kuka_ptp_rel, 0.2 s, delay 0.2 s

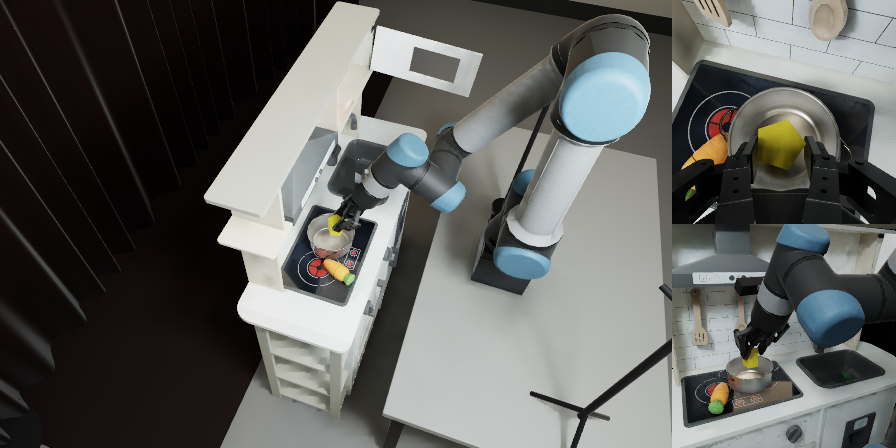R joints -181 -89 146 -176 -82 -15, 427 161 109, 48 14 -87, 27 -96 0, 36. Camera 180 884 1077, 20 -58 -79, -94 -34 1

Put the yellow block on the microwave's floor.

PTP_REL {A1 -7.58, A2 -8.30, A3 -1.43, A4 8.87, A5 1.86, A6 -5.01}
GRIP(0.3)
